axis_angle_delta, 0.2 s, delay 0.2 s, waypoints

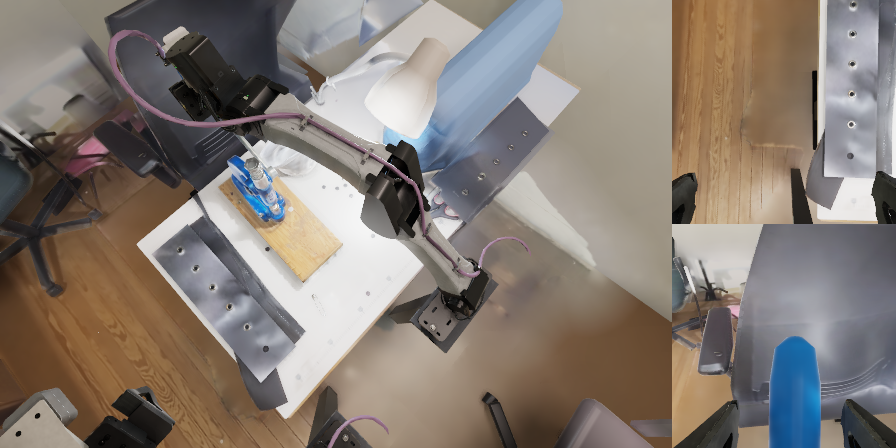R 669 -141 269, 89 -5 -45, -5 -100 0, 51. L 278 277 313, 49 1 -87, 1 -100 -1, 90. Camera 155 1 762, 22 -23 -95, -73 -68 0

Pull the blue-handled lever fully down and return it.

right position: 0.4 -0.1 -1.3; rotation: 0.12 0.99 0.02 1.9; gripper: 5.0
left position: 0.0 0.0 0.0
